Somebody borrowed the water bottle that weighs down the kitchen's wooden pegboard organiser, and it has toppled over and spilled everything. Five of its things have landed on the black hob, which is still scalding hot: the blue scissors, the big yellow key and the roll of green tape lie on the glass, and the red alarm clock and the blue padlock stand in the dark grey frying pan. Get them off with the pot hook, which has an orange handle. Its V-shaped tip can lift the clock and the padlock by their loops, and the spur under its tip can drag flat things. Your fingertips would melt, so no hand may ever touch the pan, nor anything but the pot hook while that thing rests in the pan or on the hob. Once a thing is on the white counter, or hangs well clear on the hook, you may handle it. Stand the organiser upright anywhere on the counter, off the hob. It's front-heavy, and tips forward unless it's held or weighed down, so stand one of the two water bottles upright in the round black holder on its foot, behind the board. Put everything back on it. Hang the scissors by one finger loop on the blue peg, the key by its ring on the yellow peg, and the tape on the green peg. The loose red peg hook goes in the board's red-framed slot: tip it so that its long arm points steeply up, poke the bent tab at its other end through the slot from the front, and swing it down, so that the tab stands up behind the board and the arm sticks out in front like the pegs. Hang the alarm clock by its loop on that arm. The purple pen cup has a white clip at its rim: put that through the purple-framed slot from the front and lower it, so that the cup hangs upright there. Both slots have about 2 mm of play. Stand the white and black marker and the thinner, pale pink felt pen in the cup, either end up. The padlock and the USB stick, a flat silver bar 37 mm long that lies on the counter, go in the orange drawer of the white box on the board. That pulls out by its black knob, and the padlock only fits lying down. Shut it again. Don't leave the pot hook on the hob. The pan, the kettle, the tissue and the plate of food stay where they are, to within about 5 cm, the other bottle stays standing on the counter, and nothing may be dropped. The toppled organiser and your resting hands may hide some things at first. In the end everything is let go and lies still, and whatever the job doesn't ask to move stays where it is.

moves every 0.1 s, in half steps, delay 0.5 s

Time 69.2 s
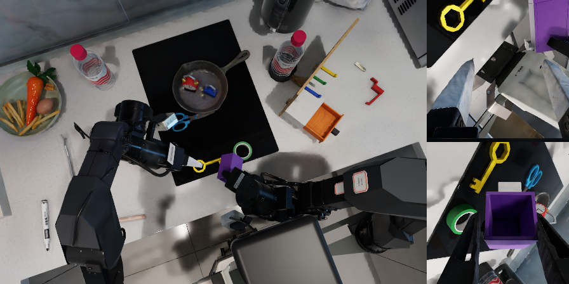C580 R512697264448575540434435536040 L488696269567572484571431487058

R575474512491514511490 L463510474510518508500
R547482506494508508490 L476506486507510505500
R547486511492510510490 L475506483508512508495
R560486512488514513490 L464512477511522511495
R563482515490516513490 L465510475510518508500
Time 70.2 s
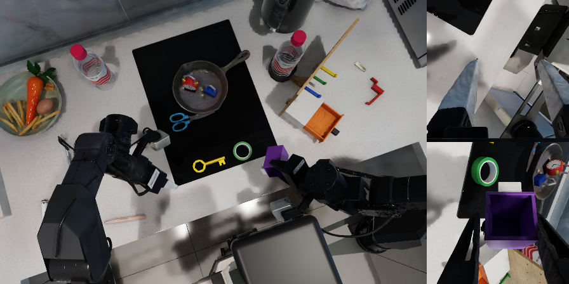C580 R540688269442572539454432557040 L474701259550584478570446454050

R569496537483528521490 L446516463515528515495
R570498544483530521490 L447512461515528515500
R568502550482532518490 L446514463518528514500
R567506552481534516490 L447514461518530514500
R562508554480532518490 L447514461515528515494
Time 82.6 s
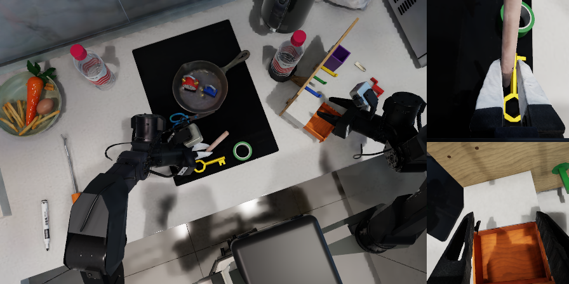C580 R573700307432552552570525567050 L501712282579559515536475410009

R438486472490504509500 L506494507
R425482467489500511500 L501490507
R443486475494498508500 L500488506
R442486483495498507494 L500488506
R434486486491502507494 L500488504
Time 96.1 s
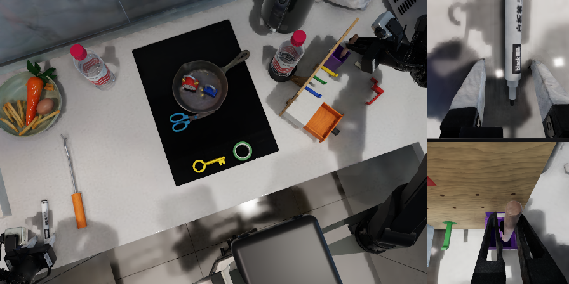C580 R589692347435555552564503577010 L386727224492586550599501514037

R497518501496500498491 L506504500499500497488
R497514501 L504504500
R496506500 L504504500
R497504501 L504504500
R497504501 L504502500
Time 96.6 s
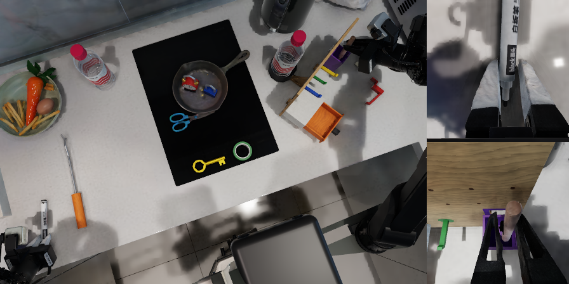C580 R589695348436557551564504577010 L386727224492586550599501514013

R496504498 L504502500
R496504498 L503504499
R498504499 L503502497
L503502497
L503502499
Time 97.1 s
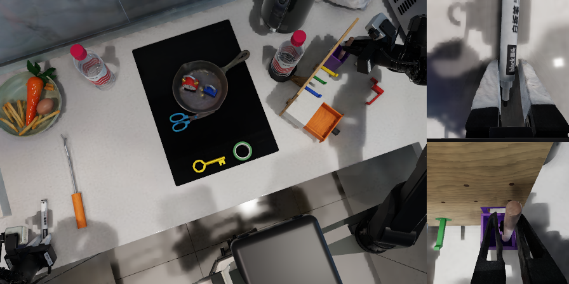C580 R589697348436558550564504577010 L386727224492586550599500514013

L503502499
L503502499
L503502499
R500500500500500500514 L504472500
R500500500500500500512 L506442500
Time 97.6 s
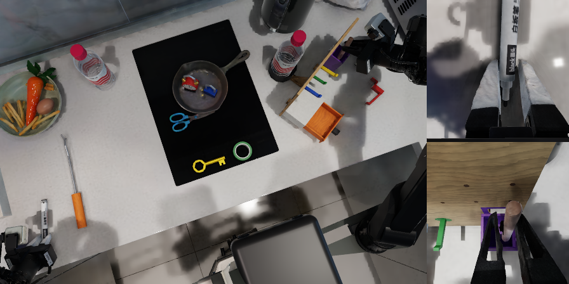C580 R589697348436558550564505577010 L386727224493586550599500514013

R500500500500500500509 L498438506503502503490
L506446526511508509490
L535460536513512501490
L543470533512512498490
L546474534512512498490
L554480537512514496490
L562482543512516496490
L536486528509510499490
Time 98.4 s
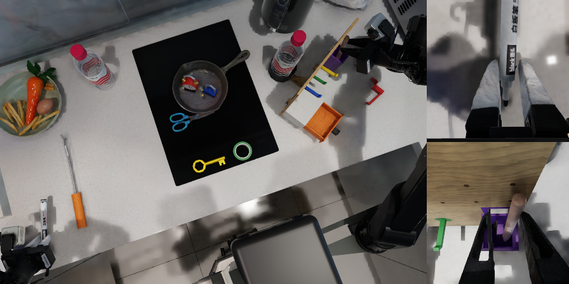C580 R589697348436558550564505577021 L391719225498587550599496512013

R517494485 L538484529511510500490
R536490471 L548482535512512496490
R550490462 L563482541513516495490
R536488476 L536484528512510498490
R521486470 L538486529512512498490
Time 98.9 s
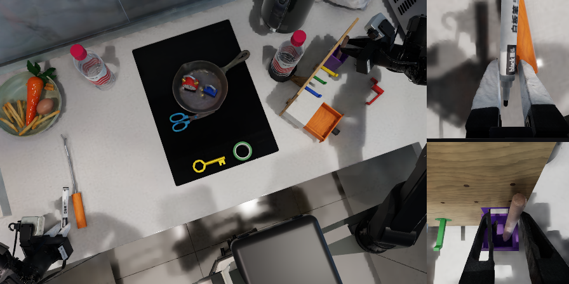C580 R589697348436558550564505577021 L405716233509583555599489501013

R515480459497500503500 L548484535512512496490
R517474449 L563482541513516495490
R515482469 L541486528512510498490
R494480463496502505500 L540486529512510498490
R477474450493502506500 L550484536512512496490
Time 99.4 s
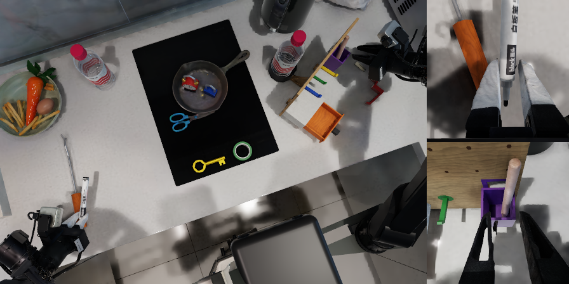C580 R595696342436559550564504577021 L417715240518578559598483492013

R469468438491502507500 L563484541513516495490
R479476461496500505500 L539486527510512496490
R467486465492500508500 L539488527510510496490
R453492457487500512500 L550486536513512495490
R441490448487498512500 L566486540515516495490
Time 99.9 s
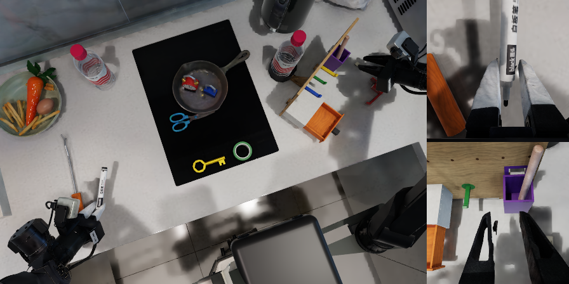C580 R596691332435559548563508577021 L429713247528573562596479482013

R461488469495498507500 L539490525510510498490
R458492470492498508506 L539490525510510496490
R448494463487500512506 L549486533511510494490
R437494454486498514500 L564484539514514493490
R456492469494498508500 L540488529510510496490
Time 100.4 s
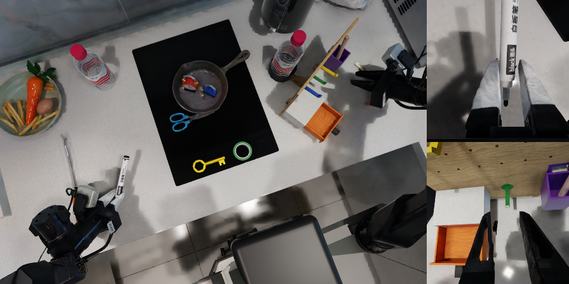C580 R588687321431558543563520575021 L443711255539566564592475470013

R456496471492496508500 L540488529510510496490
R445496466487498512500 L549484538513512495490
R432496459486498514500 L562482543516514493490
R455496473492498508500 L539486531510508496490
R454496470492496510505 L539486531510510496490
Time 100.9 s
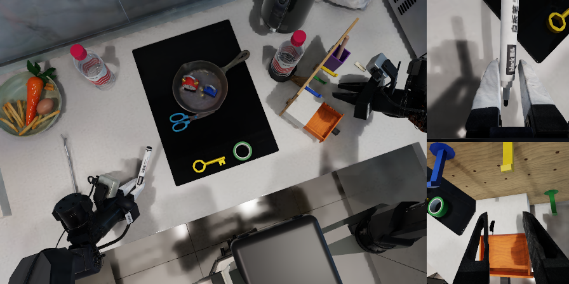C580 R575685313426555538561533573026 L456710261549560563587471460013

R444496468487498512505 L549484540514512493490
R431496458486496514500 L562482545516514492490
R454498470492498510500 L542488530511508494490
R454500470492496510500 L542486530511510494490
R443500470487498512500 L551482538514512493490
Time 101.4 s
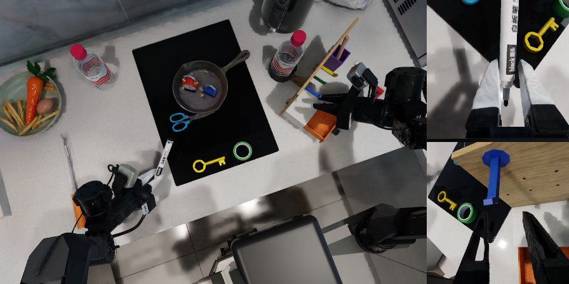C580 R563685306421552532557545569027 L467709267558554562581469451013

R431498463486496514500 L562480545516514492490
R453500472492496508500 L542486530511508494490
R452504474492496508505 L542486530511508494490
R440504473487500512505 L552482537514512493490
R428506464484496513500 L562480543515514491490
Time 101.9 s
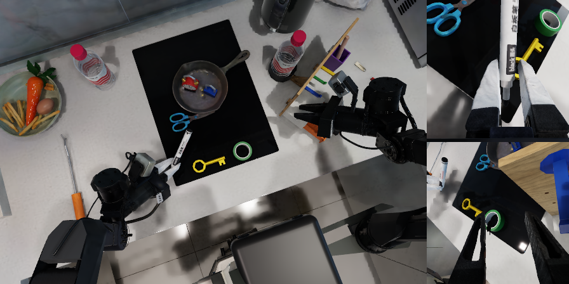C580 R550684299416547527553557563031 L479708274566546559575468442013

R452504474490496509500 L540484529511508494490
R453508483492496508500 L515488515508504497490
R439514486490500509500 L499488508
R431518483488498508500 L496486509
R456514486491496505500 L496486509
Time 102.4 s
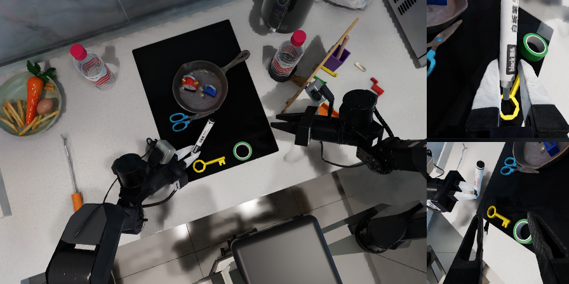C580 R536684293412541522546568557035 L493706282574538556567469432013

R464510498496498505500 L494486508
R465512505 L494486508
R465512505498500504500 L498490506
R472514504 L498492504
R478510506497500503500 L497496503
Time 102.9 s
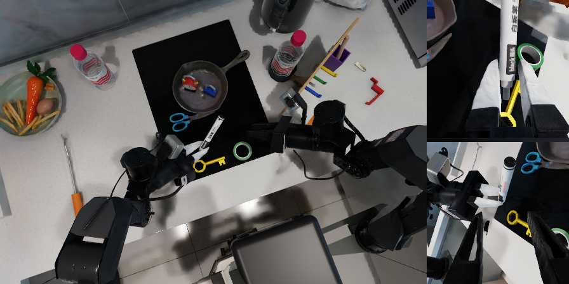C580 R523687288409538518541576551035 L497706284576536554564469430013

R481506505 L497496501
R483506504
R486506503
R486504503499500502500
R486506503
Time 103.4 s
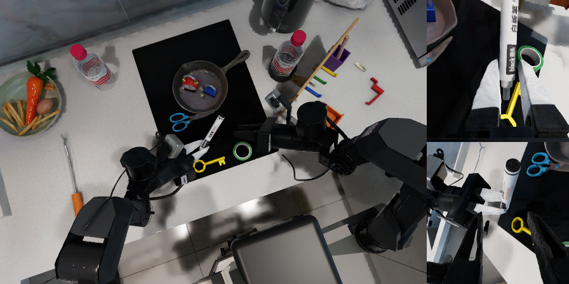C580 R516690289408536517539578549035 L497705284577534554564469429013

R490502502
R495500502
hold
hold
hold
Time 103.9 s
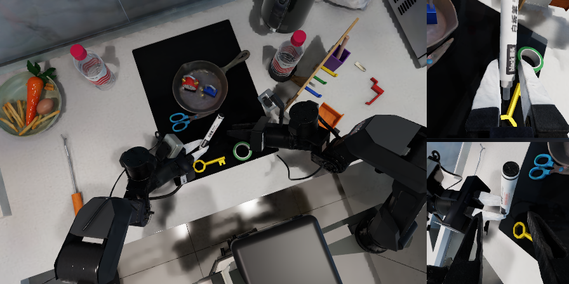C580 R512692290408535516538578549035 L497704284577534554564470429013

R480508502
R465514501499500502500
R467516497
R472514499
R475510503
R477508503
R484504502
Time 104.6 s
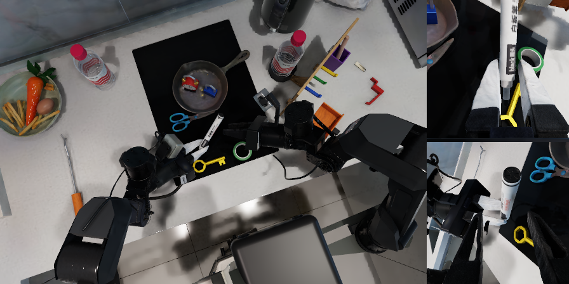C580 R509693290408535517538579548035 L497704284577534554564470429013

R487504501
R487504501
R486506503
R486506503
R488506502
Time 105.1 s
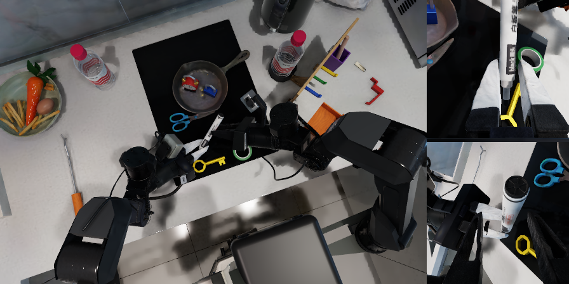C580 R503696291407534516538579549035 L497704284577534554564470429013

R494504500498500499465
R498502499498500499465
R500502500498500499479
R500500500500500500486
R500500500500500500487
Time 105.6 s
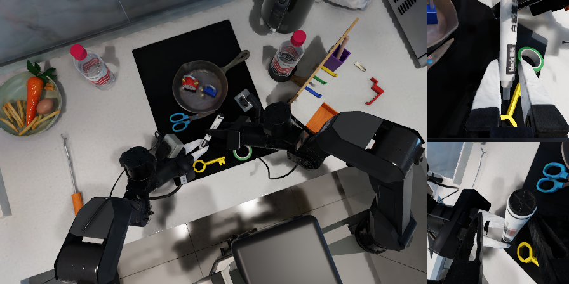C580 R499696291407533517537579549035 L497704284577534554564470429013

R500500500500500500487
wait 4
L502500501500500500521
L502500501500500500521
L500502500500500500516
hold
hold
hold
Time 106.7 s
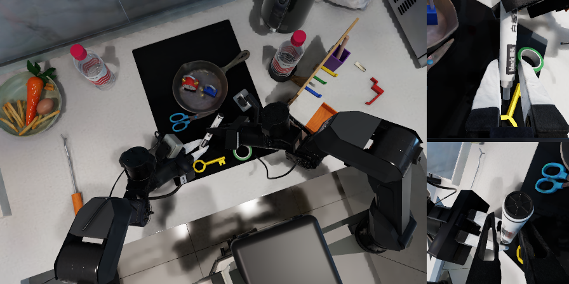C580 R499697292408534517538579548014 L497704284577534554564470429015

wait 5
L476490484
L455480466
L457480474
L455484473499494502500
L445488465497492503500
L452492469497492503500
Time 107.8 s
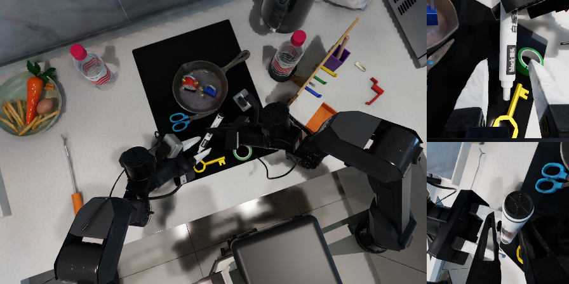C580 R499697292408534517538579548014 L496704284577534554563469429032

R528490496503500499490 L452496476498486506500
R557482493506500496490 L447506472494482508500
R574476494509500493490 L438512466492478510500
R551482502506502496490 L461504480495486507500
R550484499504502495490 L461506480495486507505
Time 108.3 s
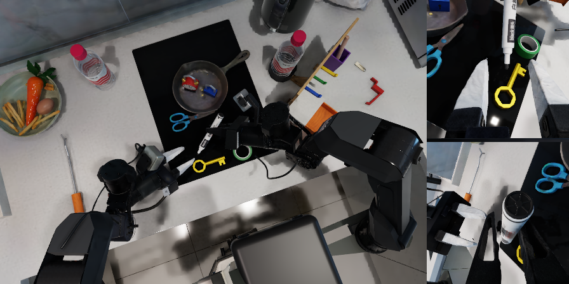C580 R499697292408534517538579548014 L485701277575535557566469432032

R562484495507502494490 L452508476494482508505
R578478495509502493490 L442512467492478510500
R555480499508502497490 L460506477495484507500
R556482501507504494490 L457506478495484507500
R565482501509502493490 L448508474492482508500
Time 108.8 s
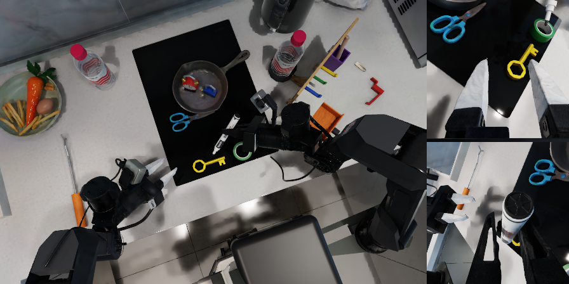C580 R509693290408536518540576552014 L474702271565542564576470442033

R577476502510502491490 L441510469492478510500
R554480505509502495490 L460506477495484507500
R554482509509504493490 L461508475495486507505
R565484511513502490490 L449510472494482508505
R574476515515504491490 L439512469492478510500
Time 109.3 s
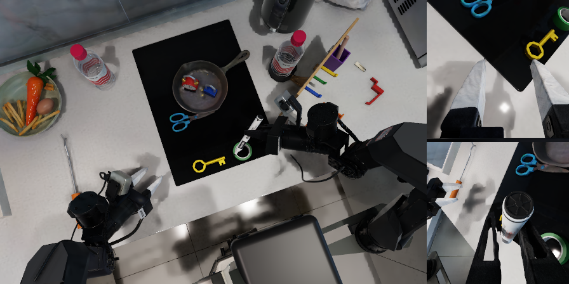C580 R524689289411540521544570557014 L463704265552549570586473456037

R553480513511506494490 L459508479493484506500
R553482519512506492490 L460506477495484507500
R562482523515502489490 L449510471492480508500
R571478532518504488490 L442512467492478510500
R550480525514506493490 L459508479495486507500
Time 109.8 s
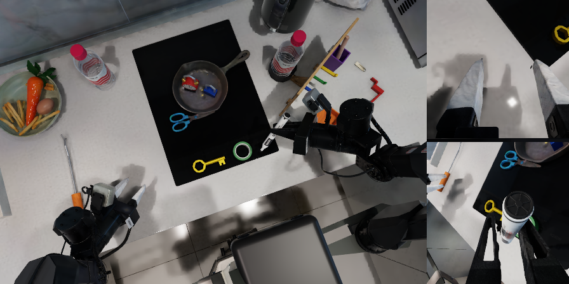C580 R539685290413544524548561563014 L451707259537556574593477471041

R548484531513506490490 L461508475493484506505
R555484535518502488490 L449510471492480510505
R564480548521506487490 L441512465492478510500
R545486534513506490490 L461508475493484506500
R540488538510506491490 L461510475493484506500
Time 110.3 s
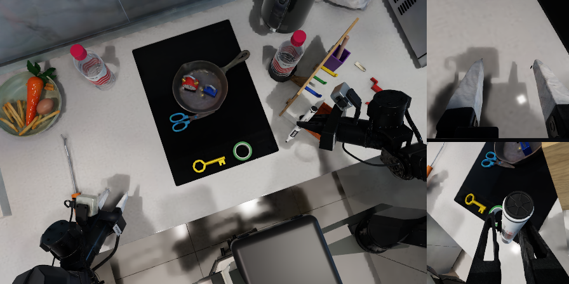C580 R553681294417547531554549569014 L439709253522562576597482487041

R545490549515502489490 L453510472492482508500
R555488561518504488490 L443514466492478510500
R539494542510504491490 L460510477493484506500
R533498546509504493490 L461512475493484506500
R535500558512502492490 L449512471492482508500
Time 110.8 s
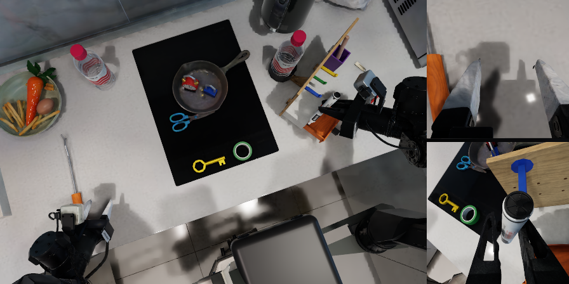C580 R564677302422550538558534574014 L428711247506567574599488502046

R540500571513502490490 L441514465492478510500
R528500546508502492490 L461510475493484506500
R521502548507502494490 L485506489497494501500
R523506559509502493490 L499504497
R527506572511502494490 L499504497
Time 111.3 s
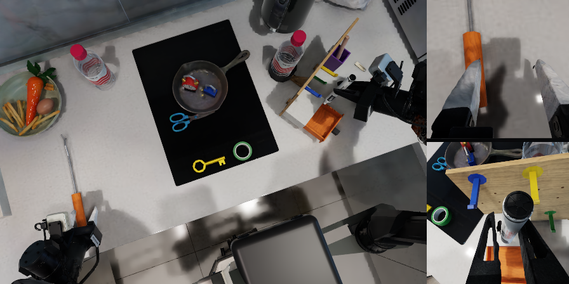C580 R573675314427551545561520577014 L416713241491570571598495518046

R521508554507502494490
R518504544507502494490 L502502496
R516504541506502496490
R516502539506502496490
R515504532
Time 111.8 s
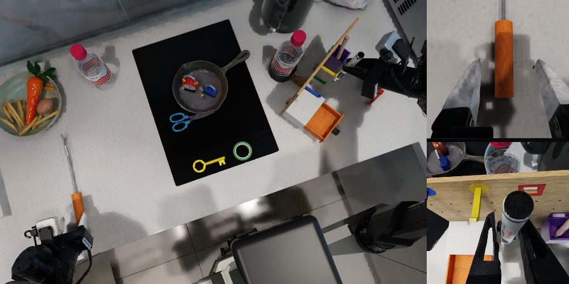C580 R579675327430551549562510578014 L410714238482572568597499526046

R513504525503500497490
R509502521
R508502518503502497490
R508502516
R507502514
